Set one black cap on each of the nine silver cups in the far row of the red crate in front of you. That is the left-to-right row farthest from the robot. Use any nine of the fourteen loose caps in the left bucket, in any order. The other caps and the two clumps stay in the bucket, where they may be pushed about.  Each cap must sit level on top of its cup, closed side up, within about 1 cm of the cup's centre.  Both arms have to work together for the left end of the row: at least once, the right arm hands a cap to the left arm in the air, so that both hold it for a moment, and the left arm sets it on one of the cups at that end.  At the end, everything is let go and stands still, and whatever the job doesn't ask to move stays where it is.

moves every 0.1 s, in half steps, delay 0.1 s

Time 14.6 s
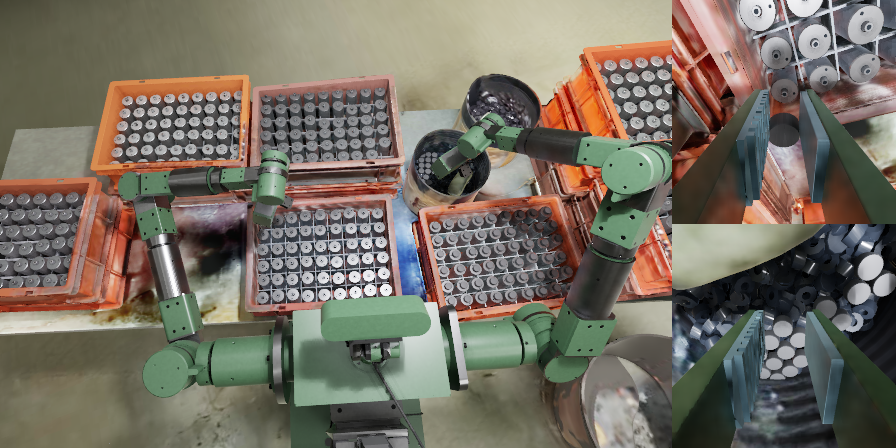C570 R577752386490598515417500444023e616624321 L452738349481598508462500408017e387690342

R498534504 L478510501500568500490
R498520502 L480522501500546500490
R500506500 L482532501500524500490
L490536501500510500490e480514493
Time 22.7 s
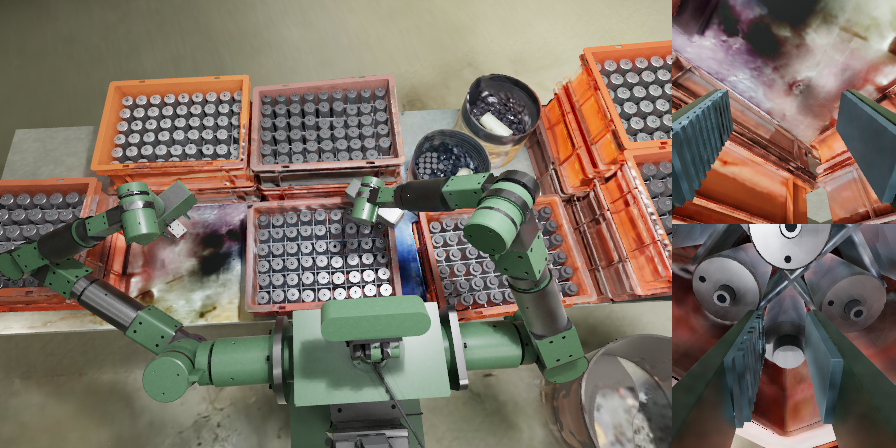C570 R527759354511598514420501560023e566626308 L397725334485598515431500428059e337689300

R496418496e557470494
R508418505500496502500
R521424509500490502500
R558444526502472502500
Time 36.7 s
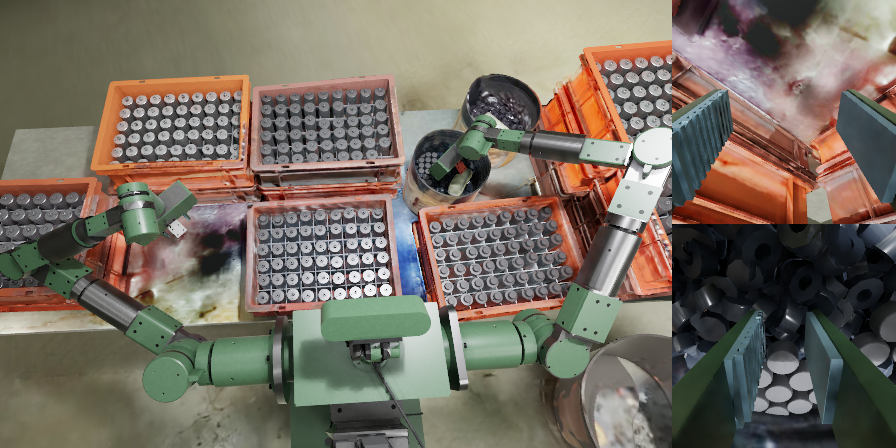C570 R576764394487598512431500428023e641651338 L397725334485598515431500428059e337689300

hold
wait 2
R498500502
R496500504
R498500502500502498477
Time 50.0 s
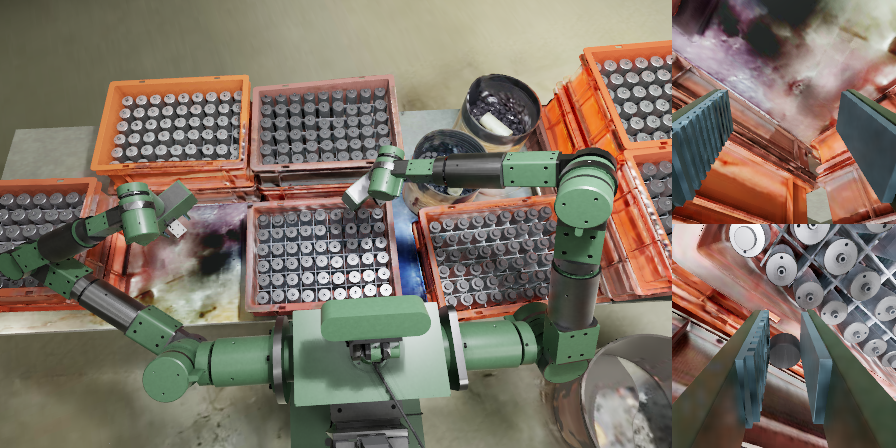C570 R509737357486598516424500435017e583623313 L397725334485598515431500428059e337689300

R370516471500510500490
R371518473500510500490
R399530479502508500490
R425542485502506500490
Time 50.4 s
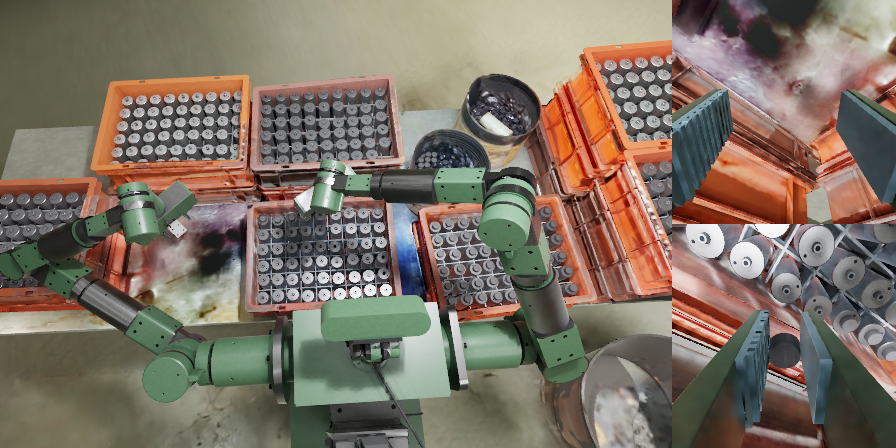C570 R483740352487598518419500441017e562631311 L397725334485598515431500428059e337689300

R458556493e469548538
R482566499e492550560
R494560500
R498552500
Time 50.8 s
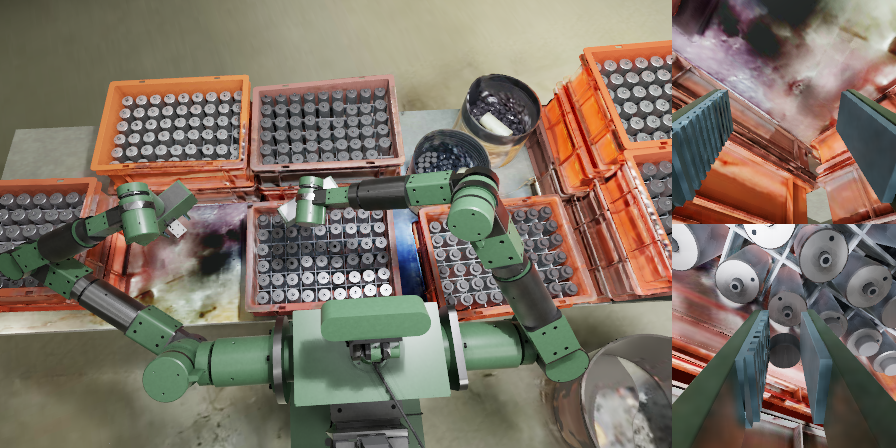C570 R477752352488598518418500443017e556639317 L397725334485598515431500428059e337689300

R500536500e504530536
R500520500e508524533
R500508500
hold
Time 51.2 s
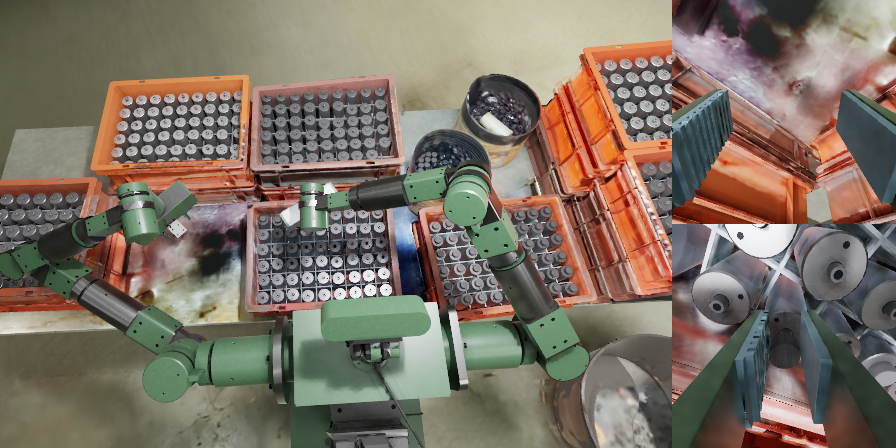C570 R477758352488598518418500442017e556644322 L397725334485598515431500428059e337689300

hold
hold
R498506500
R498512502
R500514502e508522527
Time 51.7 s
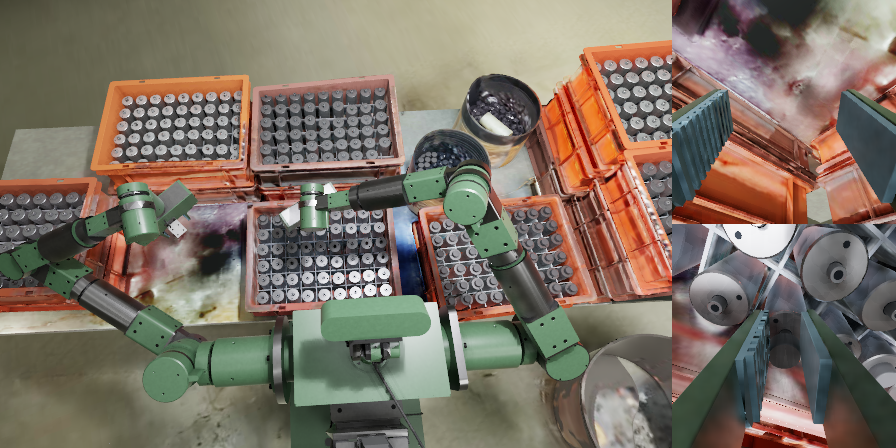C570 R477759352488598518418500442017e556645324 L397725334485598515431500428059e337689300

R500514500e512526533
R500508500498500500514
R500502500500500500506
hold
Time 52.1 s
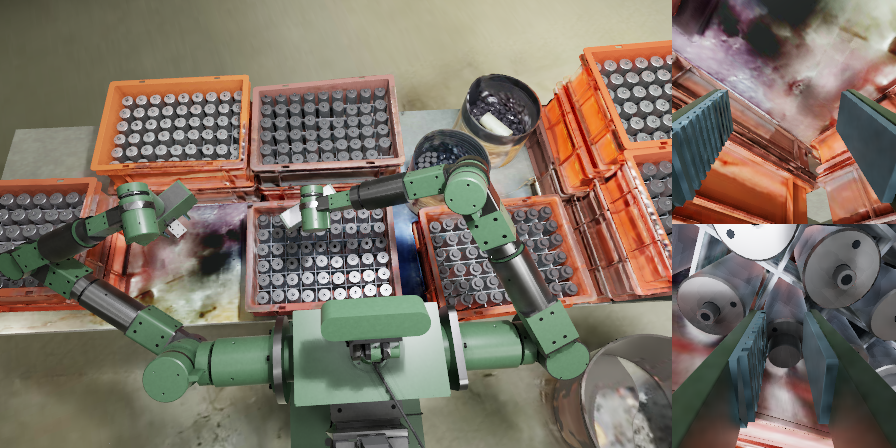C570 R477761352488598517418500443025e557648327 L397725334485598515431500428059e337689300

hold
hold
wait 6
R502482500
R502466498
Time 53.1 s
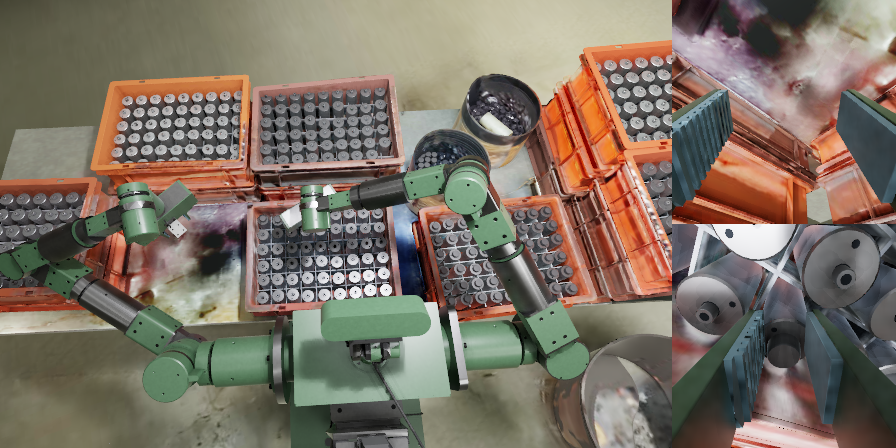C570 R477760352488598517418500443023e558647327 L397725334485598515431500428059e337689300

R502438496
R502414496e532474498
R528416504500498500500e552468505
R554428508
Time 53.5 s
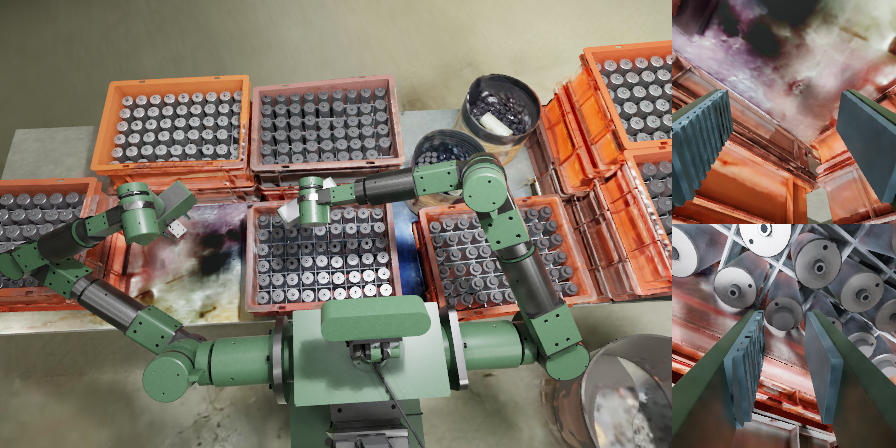C570 R479745351488598517419500442023e566641327 L397725334485598515431500428059e337689300

R591454516498496500500
R625476524
R636482533500496500500
R636484529500494500500e613454482
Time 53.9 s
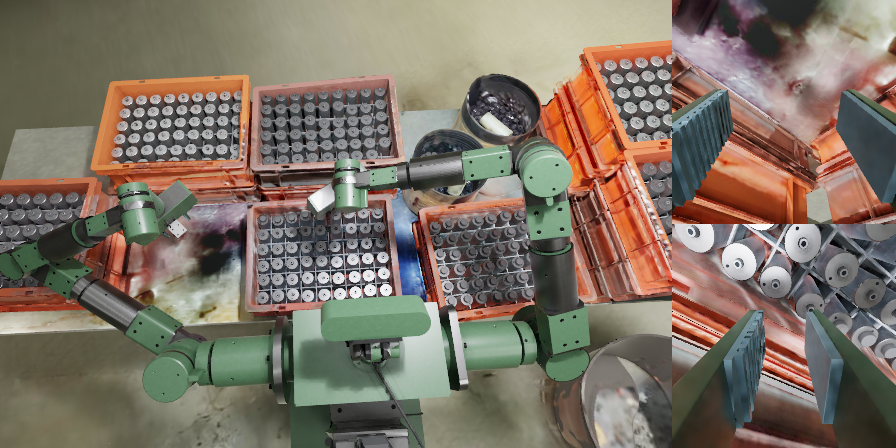C570 R503738355488598516421500439023e586633327 L397725334485598515431500428059e337689300

R636484529500496500500e610456471
R636484527500496500500
R636482531498496500500
R636482531498496502500e616486470
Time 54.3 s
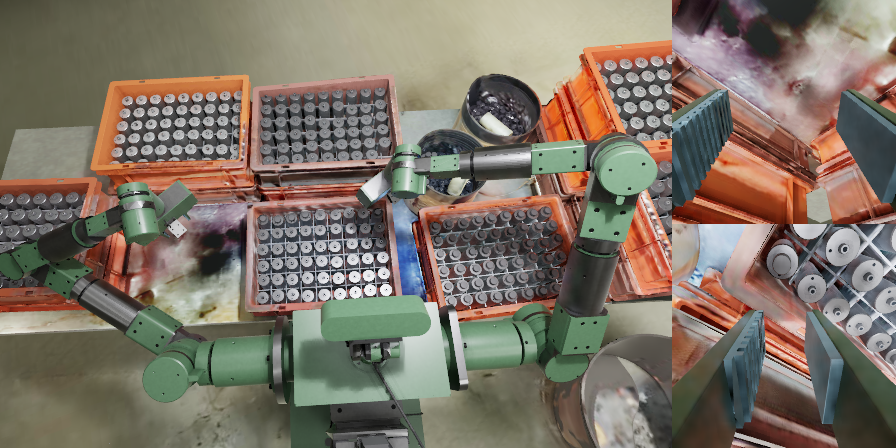C570 R533735361488598514424500435023e611627324 L397725334485598515431500428059e337689300

R634486537500496502500e607490465
R629486547500496500500
R620490564498496500500
R613492580498496500500e572524499
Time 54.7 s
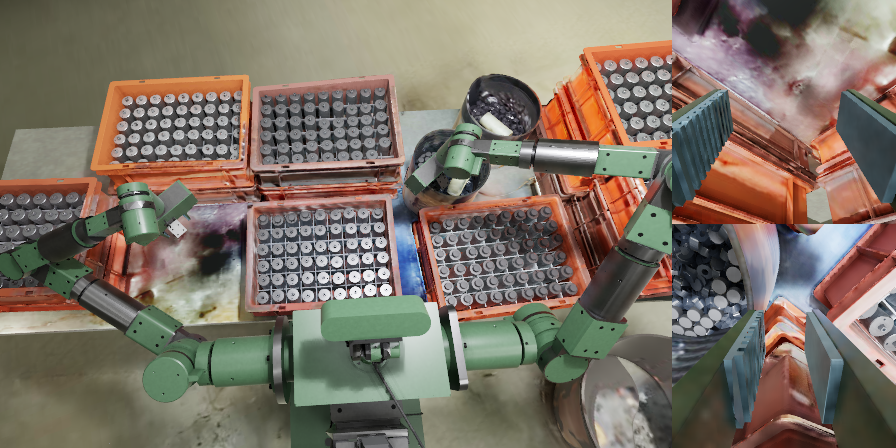C570 R560732371487598514427500431023e632629321 L397725334485598515431500428059e337689300

R586534586500494500500e535530520
R561572584500496500500
R532584558498496500500
R510582537
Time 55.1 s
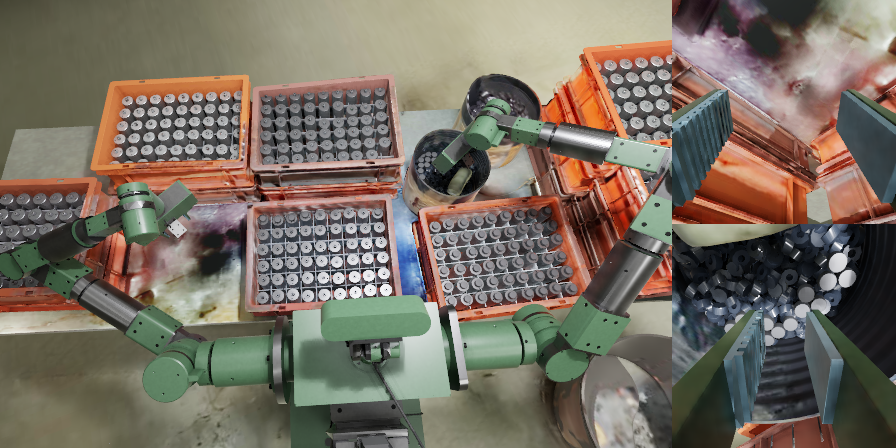C570 R575743389487598513430500429023e639636326 L397725334485598515431500428059e337689300

R501566522
R497552510e476512522
R496542506e475506516
R496534506
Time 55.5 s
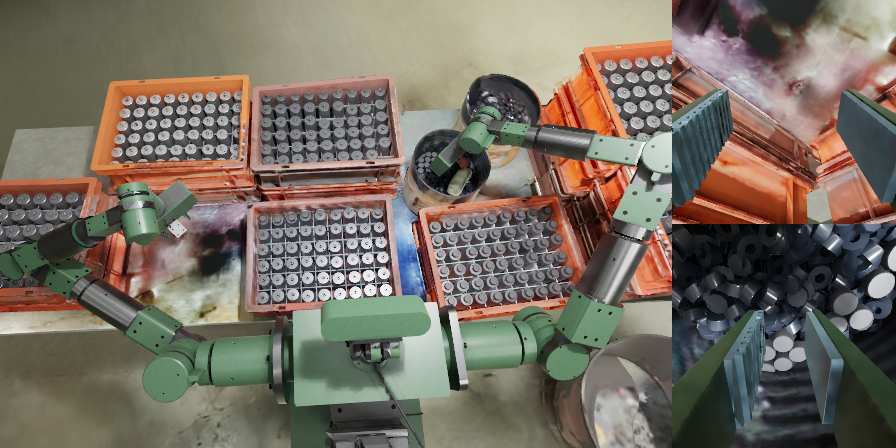C570 R574755391487598513430500428023e637641333 L397725334485598515431500428059e337689300

R498518502
R500504500
R500500500
hold
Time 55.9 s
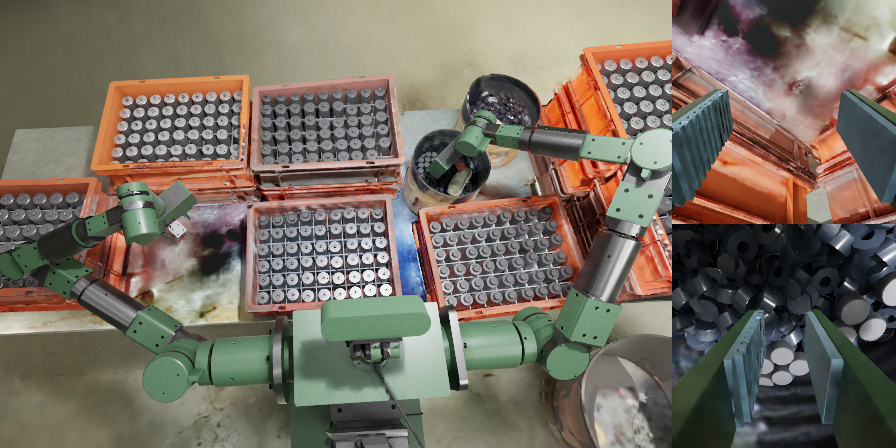C570 R574758392487598512430500428023e635643335 L397725334485598515431500428059e337689300

R498512502
R496524504
R496528504
R498528506
R498520506
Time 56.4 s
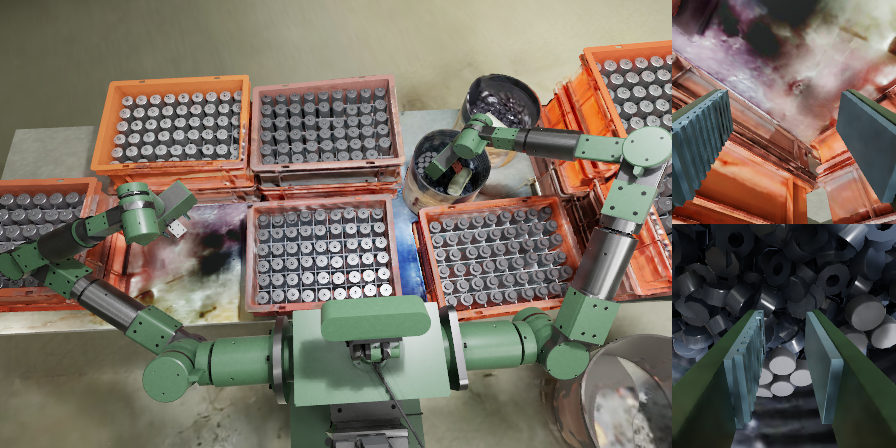C570 R573763393487598512430500428023e634644336 L397725334485598515431500428059e337689300

R496512504
R490504505
R487500509
R487500511
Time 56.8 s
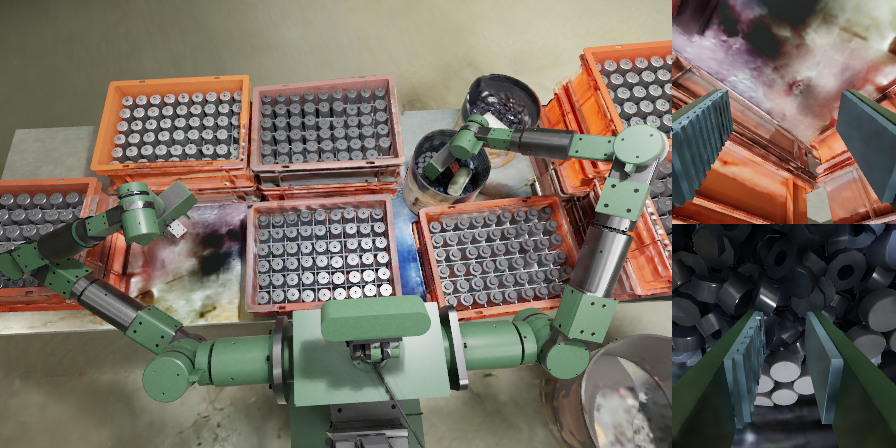C570 R572764395487598513430500428023e632646338 L397725334485598515431500428059e337689300

R487500511
R492500505
Re490496499
Re492496499
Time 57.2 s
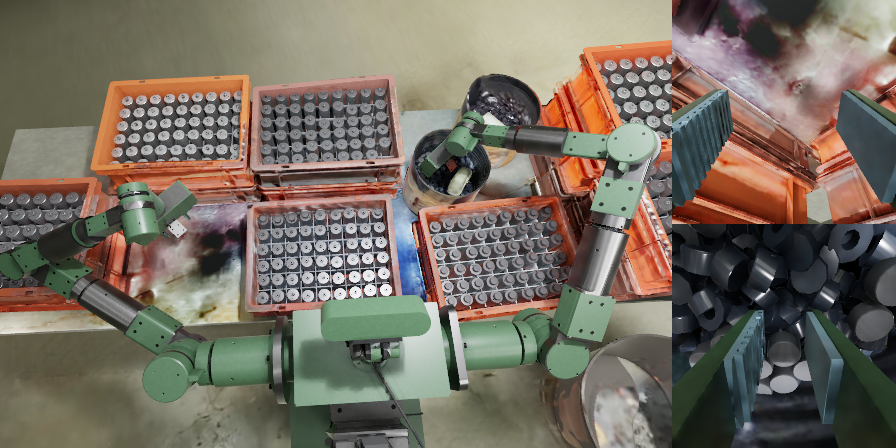C570 R570764396487598512430500428023e630646339 L397725334485598515431500428059e337689300

hold
hold
hold
R500500500500498498477
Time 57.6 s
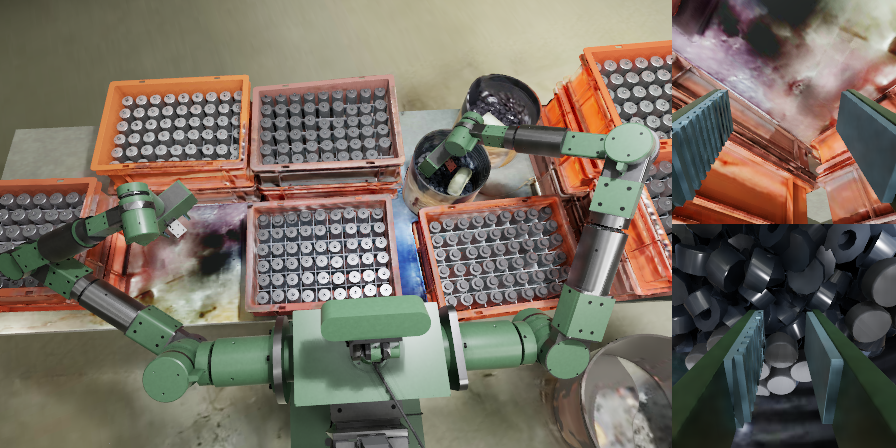C570 R570764396487598512430500428023e629646339 L397725334485598515431500428059e337689300

R500500500500498500477
R500500500500500500484
R500500500500500500484
R500500500500500500484
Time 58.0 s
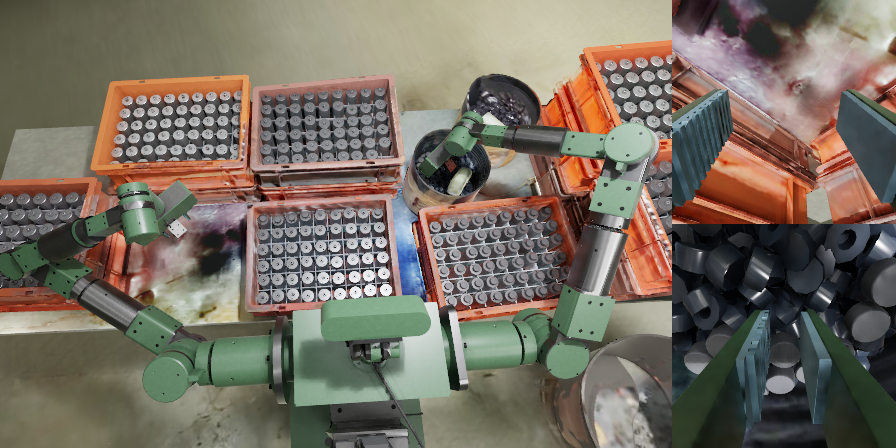C570 R569764396487598512431500428017e630645339 L397725334485598515431500428059e337689300

R502484498
R504466496
R507446488
R507432480500502500490
R511408463500506500490
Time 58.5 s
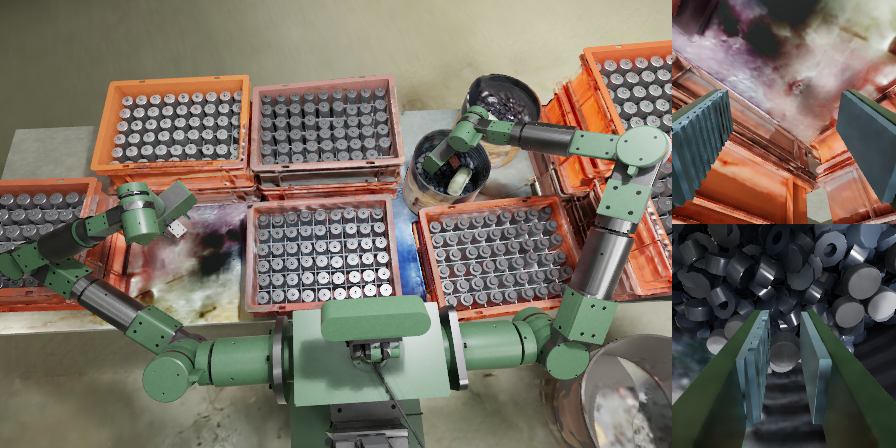C570 R571754393488599512430500428017e631639333 L397725334485598515431500428059e337689300

R514390447500510500490e512424417
R487398429502512500490e490418411
R460416413502512500490
R424460411500508500490
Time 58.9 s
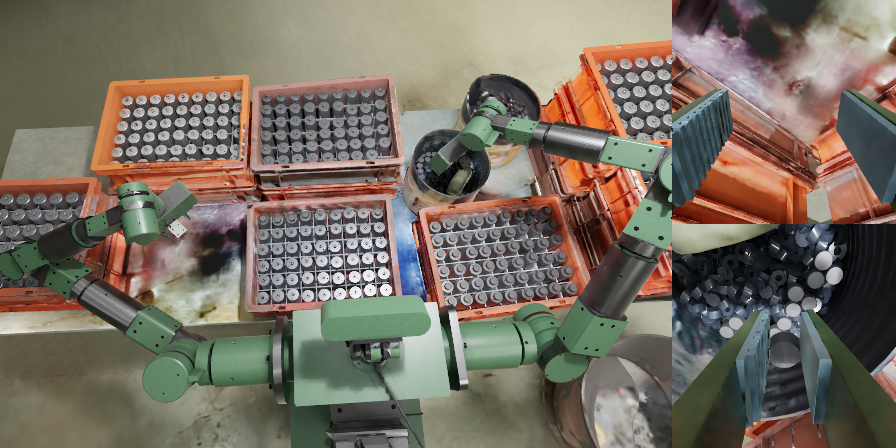C570 R568734378488598513424500435017e629627319 L397725334485598515431500428059e337689300

R397494419500508500490
R380510436500508500490e374460470
R375514450502510498490e360472473
R368516459502510498490
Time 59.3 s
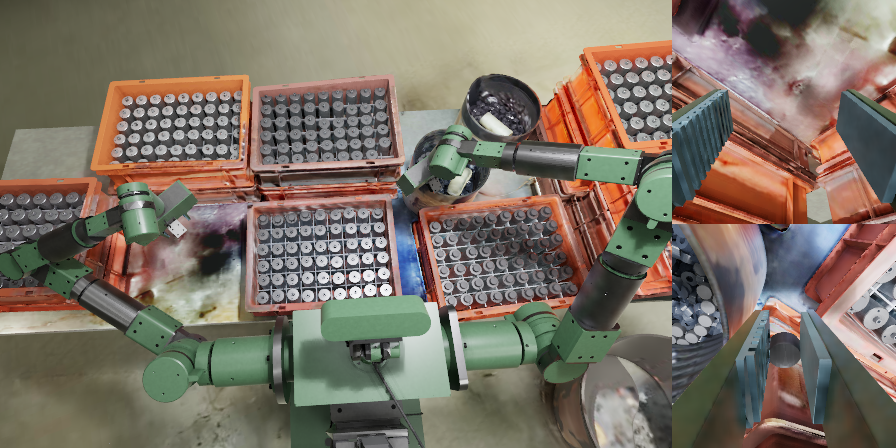C570 R544734363490598514419500441017e609619312 L397725334485598515431500428059e337689300

R366516467500508498490
R366518471500508500490e365512483
R366518471500508500490e371520479
R366516471500508498490
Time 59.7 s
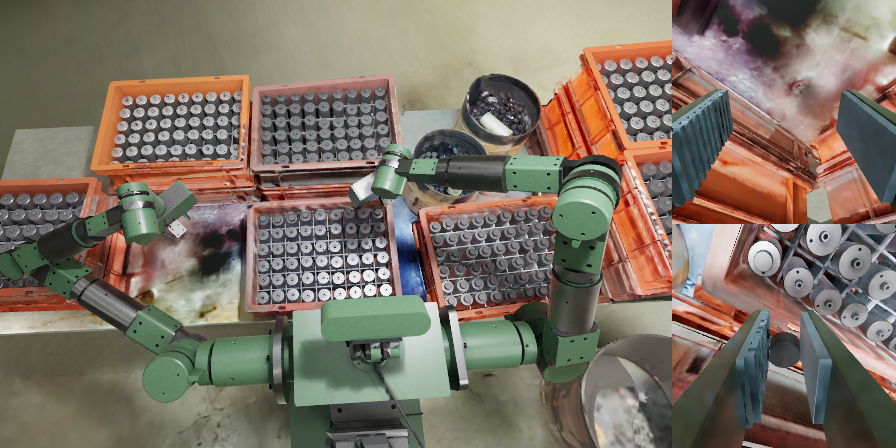C570 R515737357490598515415500447017e582621309 L397725334485598515431500428059e337689300

R364518469500508498490
R389530475500508500490
R415540482500506500490
R453556491e456542525
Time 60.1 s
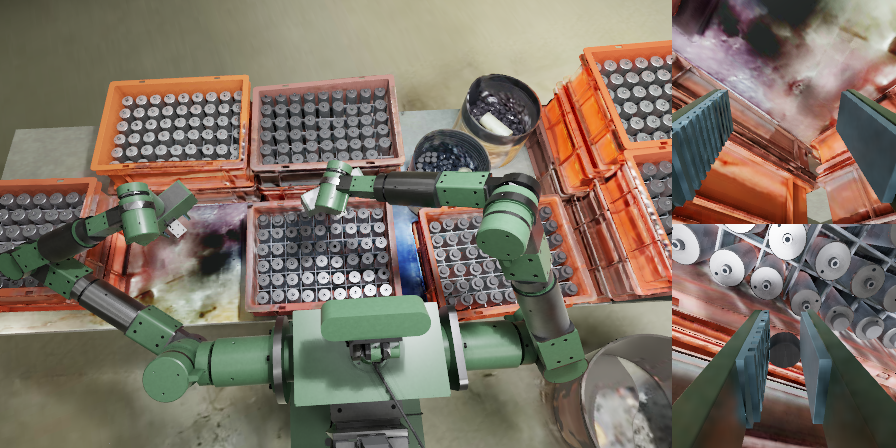C570 R490742352491598516412500453017e562628308 L397725334485598515431500428059e337689300

R478566497e478538537
R492562501
R498558502
R500538500
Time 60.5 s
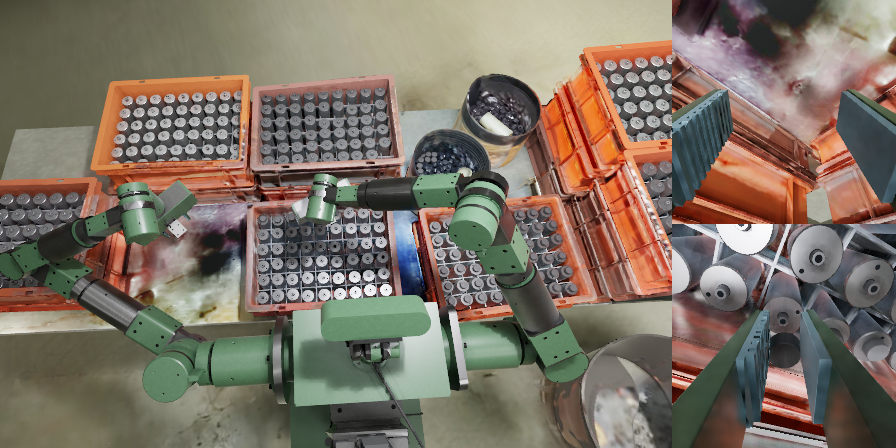C570 R487755353491598516412500453017e557635313 L397725334485598515431500428059e337689300

R500520500e510518531
R500508500e510512525
hold
hold
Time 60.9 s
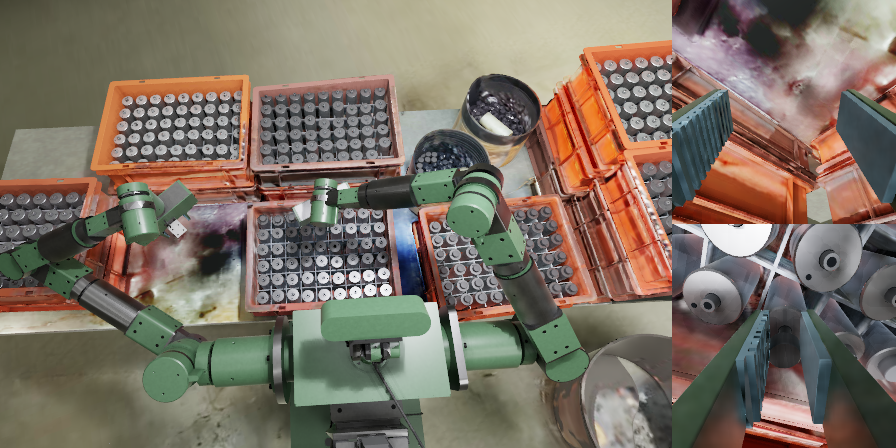C570 R487758353492598516412500453017e557638317 L397725334485598515431500428059e337689300

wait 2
R500508500
R500512500
R500514498e510514527
R502514498e516518533
R502508500500500500514
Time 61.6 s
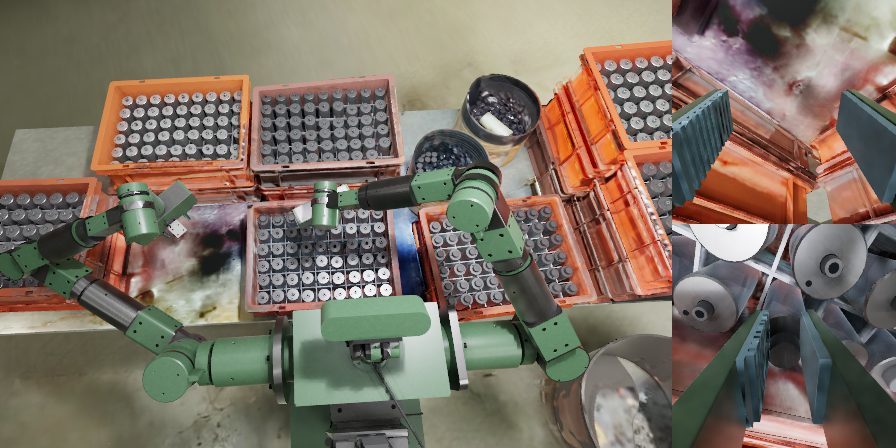C570 R487761353492598516412500453017e558640319 L397725334485598515431500428059e337689300

R500502500500500500506
hold
hold
hold
